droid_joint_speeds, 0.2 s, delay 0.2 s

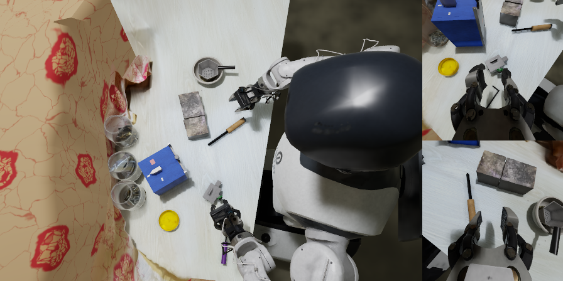R joints -140 -52 113 -128 -69 -26 18, 270 -286 94, 66 42 -63, 63 -77 14, 43. L joints 35 -12 22 -134 43 23 6, 250 129 132, 57 -63 -53, -75 -67 0, 35. Camera 269 191 1206, 6 -27 -96, -98 -20 0

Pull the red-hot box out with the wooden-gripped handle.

[0.24, 0.13, -0.33, 0.01, 0.17, -0.01, 0.27, 0.64, 0.00, 0.00, 0.00, 0.00, 0.00, 0.00, 0.00, 0.70]
